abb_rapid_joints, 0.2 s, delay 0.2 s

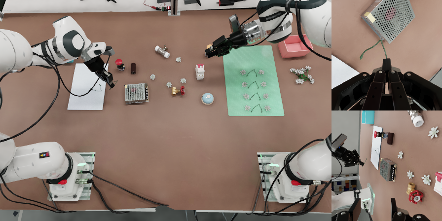R joints 6 24 9 -112 70 109 -44, 517 -159 216, -23 89 -40, 11 -38 -92, 46. L joints 13 8 -27 -133 -27 120 38, 393 323 139, -38 -34 -86, -47 -73 50, 3. Camera -53 25 1032, 33 3 -94, 0 -100 -3
T_ROB_R: MoveAbsJ [6.1,23.6,8.8,-112.3,70.0,109.0,-43.8], vmax, fine, tool0;
T_ROB_R: g_MoveTo 46.0;
T_ROB_L: MoveAbsJ [12.8,7.9,-27.0,-133.4,-26.6,120.2,37.5], vmax, fine, tool0;
T_ROB_L: g_MoveTo 3.0;

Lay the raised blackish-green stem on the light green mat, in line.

T_ROB_R: MoveAbsJ [6.0,26.1,18.2,-120.1,103.5,109.6,-59.5], vmax, fine, tool0;
T_ROB_R: g_MoveTo 46.4;
T_ROB_L: MoveAbsJ [12.6,18.6,-28.2,-120.1,-46.0,110.9,15.9], vmax, fine, tool0;
T_ROB_L: g_MoveTo 0.0;
